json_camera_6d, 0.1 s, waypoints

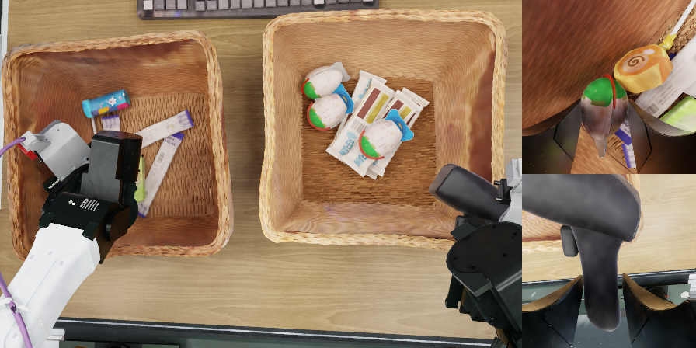R 245 104 592, 13 -37 92, 99 9 -11, 40. L -270 28 853, -52 -24 82, 69 -68 25, 45. Camera 855, -11 -3 -99
{"right": {"position": [0.245, 0.104, 0.592], "rotation": [0.046, -0.926, -0.376, 0.990, 0.092, -0.107], "gripper": 0.040}, "left": {"position": [-0.270, 0.028, 0.853], "rotation": [-0.492, -0.695, -0.524, 0.695, -0.676, 0.245], "gripper": 0.045}}

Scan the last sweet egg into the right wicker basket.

{"right": {"position": [0.245, 0.103, 0.592], "rotation": [0.044, -0.926, -0.374, 0.989, 0.092, -0.112], "gripper": 0.000}, "left": {"position": [-0.262, 0.027, 0.832], "rotation": [-0.495, -0.704, -0.509, 0.694, -0.673, 0.255], "gripper": 0.039}}
